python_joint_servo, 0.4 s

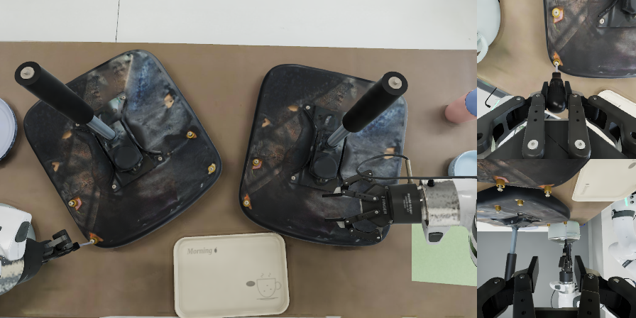R joints -7 -9 5 -134 68 100 56, 450 -181 238, -7 91 -42, -100 -7 1, 45. L joints -5 -36 -4 -143 -3 107 -36, 357 371 221, 0 -1 -100, 54 -84 0, 26. Camera 450 15 874, 15 -1 -99, 1 -100 1
right.servo_j([-0.114, -0.156, 0.084, -2.342, 1.178, 1.740, 0.979])
right.gripper.move(0.045)
left.servo_j([-0.093, -0.636, -0.063, -2.502, -0.047, 1.867, -0.637])
left.gripper.move(0.026)

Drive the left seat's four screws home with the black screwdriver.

left.servo_j([-0.094, -0.614, -0.059, -2.485, -0.044, 1.863, -0.452])
left.gripper.move(0.000)
